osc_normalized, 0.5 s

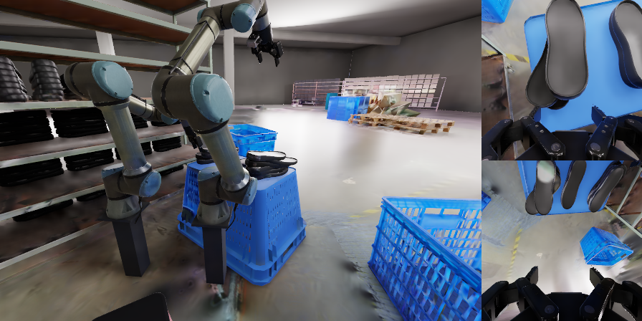R 254 -461 1052, 65 -23 -72, 52 83 20, 88. L 398 -41 581, 20 -21 -96, -75 -67 -1, 87. Camera -783 -431 920, 94 10 -32, 10 -99 -1

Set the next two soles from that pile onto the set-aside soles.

[0.000, 0.000, 0.000, 0.000, 0.000, 0.000, -1.00, 0.249, -0.284, -0.200, -0.018, -0.028, 0.000, -1.00]
